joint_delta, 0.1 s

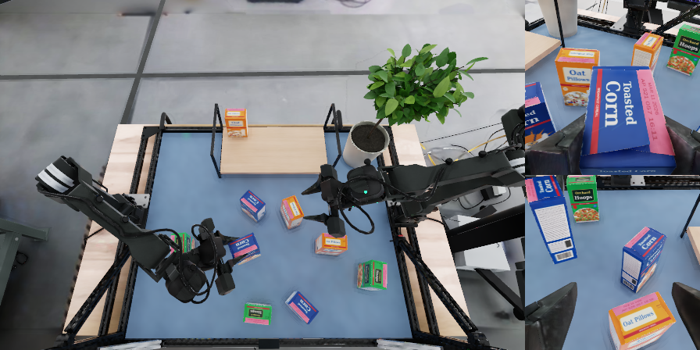R joints 6 65 46 -15 5 4, -27 -107 226, -2 84 -55, 100 1 -2, 65. L joints -38 93 55 -5 -51 -38, -134 71 190, 34 -85 -41, -92 -39 5, 39. Camera -253 14 920, 41 0 -91, 0 -100 0

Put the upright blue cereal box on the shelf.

R500500500500500500501 L615415471570608634493
